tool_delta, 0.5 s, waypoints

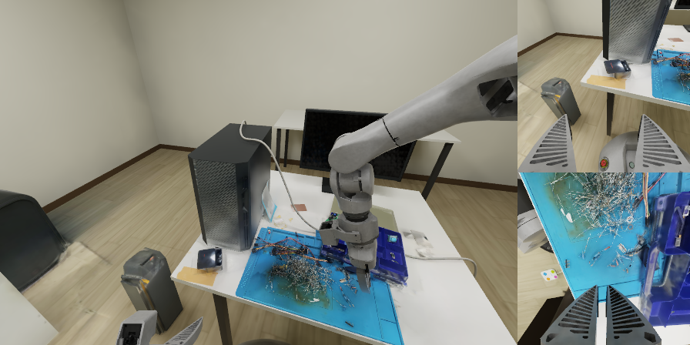R 299 564 350, 28 95 -15, 48 0 88, 13. L -209 574 261, -2 65 76, 100 1 2, 119. Base. Camera 641, 0 50 87, 100 0 0

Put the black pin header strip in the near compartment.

R532430520504501512499 L500500500500500500500 B500500500
